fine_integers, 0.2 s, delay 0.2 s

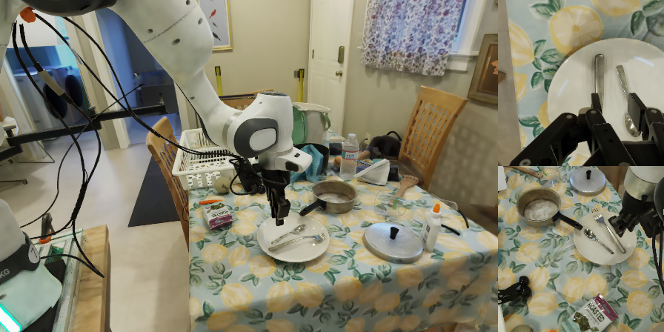R 591 20 121, 1 -2 -100, 17 99 -1, 34. Camera 293 -526 591, 34 83 -44, 91 -40 -6
59128,1979,12085,2609,31148,-216,3366

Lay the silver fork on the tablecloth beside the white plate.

63781,441,7395,2811,31286,-35,3202
